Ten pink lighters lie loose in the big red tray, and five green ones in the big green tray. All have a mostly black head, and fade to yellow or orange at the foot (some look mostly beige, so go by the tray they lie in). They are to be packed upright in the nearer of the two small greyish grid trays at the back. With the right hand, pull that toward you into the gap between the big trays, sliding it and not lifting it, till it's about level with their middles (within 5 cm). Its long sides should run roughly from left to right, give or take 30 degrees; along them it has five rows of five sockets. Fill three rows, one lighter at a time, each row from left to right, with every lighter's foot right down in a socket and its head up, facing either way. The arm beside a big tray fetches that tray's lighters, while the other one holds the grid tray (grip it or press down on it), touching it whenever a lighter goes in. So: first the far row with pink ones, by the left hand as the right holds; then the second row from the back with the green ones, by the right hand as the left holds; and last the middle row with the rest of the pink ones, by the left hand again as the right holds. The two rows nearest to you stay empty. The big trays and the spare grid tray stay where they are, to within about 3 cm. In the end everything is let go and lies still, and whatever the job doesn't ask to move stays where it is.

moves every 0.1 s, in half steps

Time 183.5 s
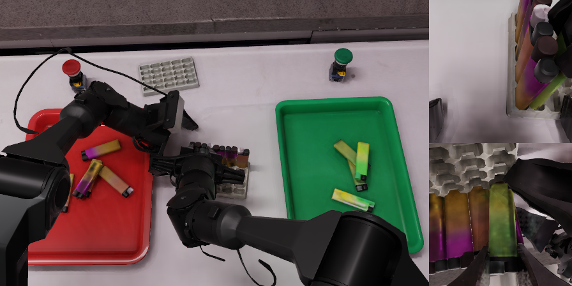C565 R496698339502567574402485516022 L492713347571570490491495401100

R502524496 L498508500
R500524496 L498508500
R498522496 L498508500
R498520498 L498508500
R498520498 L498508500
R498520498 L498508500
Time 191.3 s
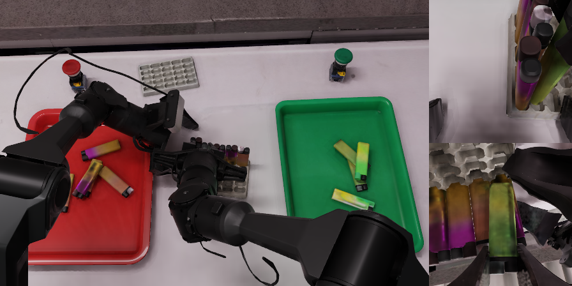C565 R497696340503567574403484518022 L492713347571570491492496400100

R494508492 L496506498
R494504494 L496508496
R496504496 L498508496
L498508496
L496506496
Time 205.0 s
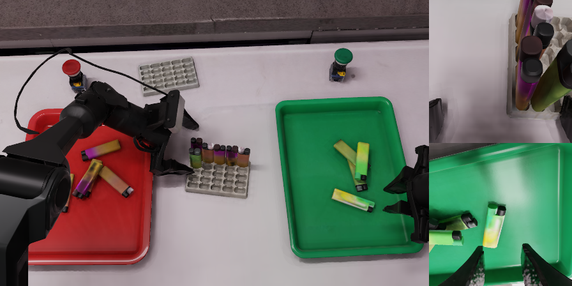C565 R580699313463592515476506403030 L493713347571569491492496400100

R495530516495530528500 L496506498
R495530514493530526500 L496506498
R493526516495524522500 L496506498
R489520513497520518500 L496506498
R489516513497516514500 L496506498
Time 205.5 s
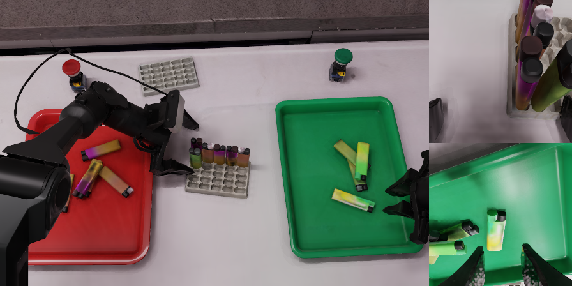C565 R580701313458590516468502405030 L493713347571569491492496400100

R489516513497514514500 L496506498
R489516513497514512500 L496506498
R489514513497514512500 L496506498
R491510514499512510500 L496506498
R493506510500510508500 L496506498
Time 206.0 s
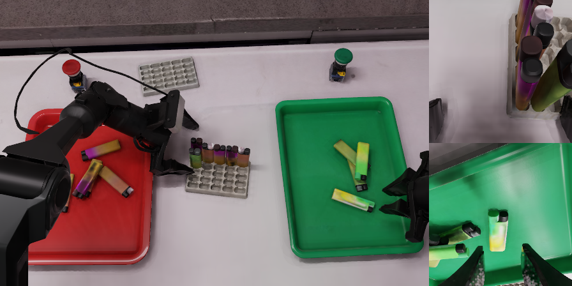C565 R579703314456588517464500407030 L493713347571569491492496400100

R496502506500506504500 L496506498
L496506498
L496506498
L496506498
L496506498
R488514503504500502504 L496506498
R478530507508500502500 L496506498
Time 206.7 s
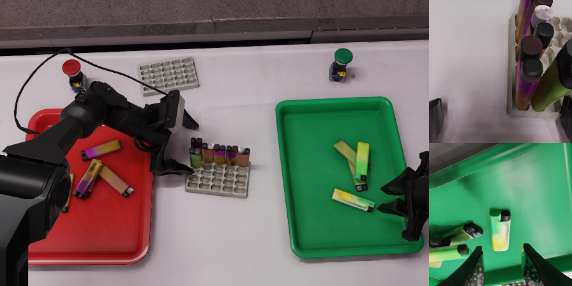C565 R579704315454587519461499408033 L493713347571569491492496400100

R475540511510500501500 L496506498
R479538511510498499500 L496508498
R483532509508498498500 L496506498
R490520505506498498500 L496506498
R492516504502496500500 L496508498
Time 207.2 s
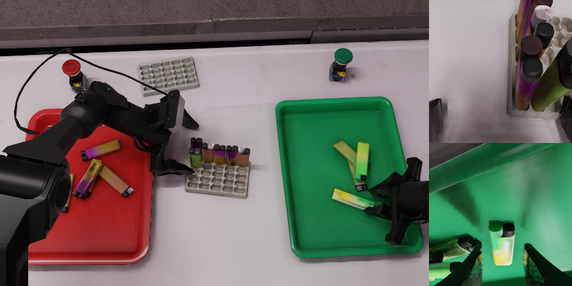C565 R575710316455586524459504409034 L493713347571569491492496400100

R492516504 L496506498
R492518502496494502500 L496506498
R494518502496494502500 L496506498
R494516502496494502500 L496506498
R496514506 L496506498
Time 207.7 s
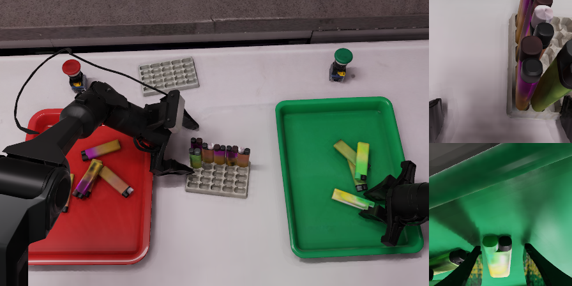C565 R574714316453586521460500408034 L493713347571569491492496400100

R498508508 L496506498
R498506504 L496506498
R500506502 L496506498
R500508502 L496506498
R500508502 L496506498
R500506502 L496506498
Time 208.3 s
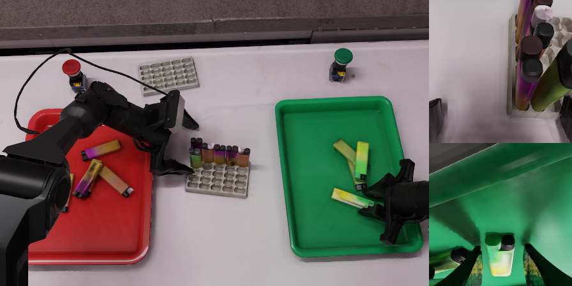C565 R574714317452585521460501408034 L493713347571569491492496400100

R500506500 L496506498
R500506498 L496506498
R500506498 L496506498
R500506498 L496506498
R502506498 L496506498
R500506498 L496506498
R500506498 L496506498
R500506498498498498493 L496506498
R500506498498498498493 L496506498
R500506496498498500486 L496506498
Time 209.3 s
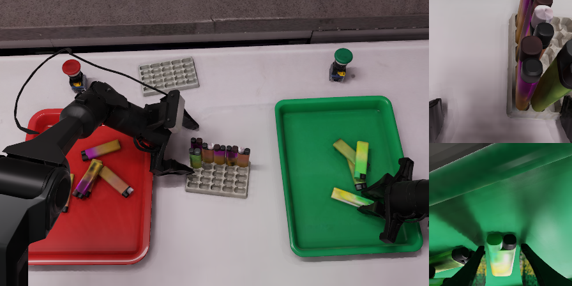C565 R573714318452585521461501408026 L493713347571569491492496400100

R502506496498498500486 L496506498
R502506496498498498487 L496506498
R502506494498498498488 L496506498
R502506494498498498493 L496506498
R502506494498498498493 L496506498
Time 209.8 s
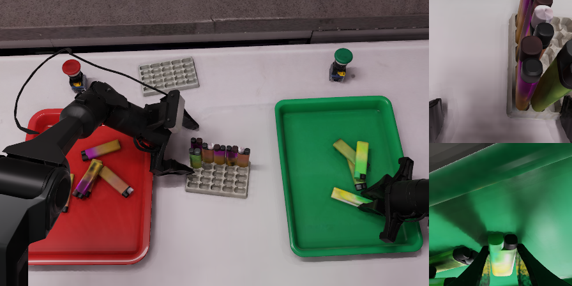C565 R573714318452585521461501408022 L493713347571569491492496400100

R502490494498498498493 L496506498
R502474494 L496506498
R498460498511496491490 L496506498
R492448500527490481490 L496506498
R486444505539486476490 L496506498
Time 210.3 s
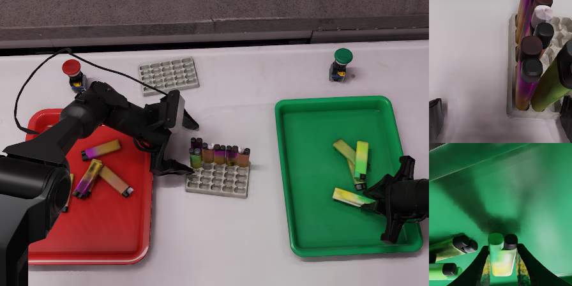C565 R573710317457587524464508407022 L493713347571569491492496400100

R482448507543484474490 L496506498
R479452511544482472490 L496506498
R479454513544482472490 L496506498
R477454515542480472490 L496506498
R475454517542478472490 L496506498
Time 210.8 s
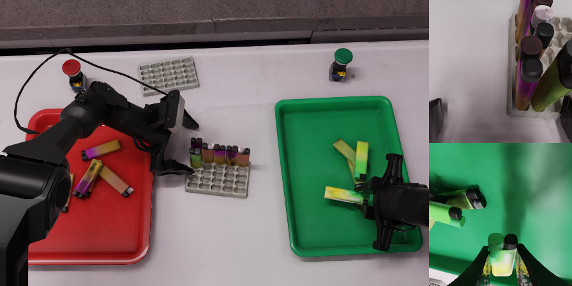C565 R568704317468585541482537409022 L493713347571569491492496400100

R473454519542478472490 L496506498
R471454518542476472490 L496506498
R469454520542476472490 L496506498
R469452522542474472490 L496506498
R467450522542474472490 L496506498
